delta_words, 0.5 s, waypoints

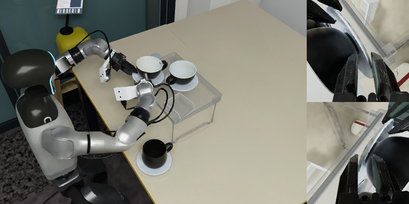R -34 855 892, -8 57 82, -23 -81 54, 17. L -73 856 958, 79 57 -20, -50 81 31, 16. Camera 1020, 0 73 68, 100 -1 0

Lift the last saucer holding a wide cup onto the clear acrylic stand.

R right 16 up 1 near 20 tipnear 1 cw 4 close 1 L left 17 up 2 away 7 ccw 1 tipleft 1 close 1
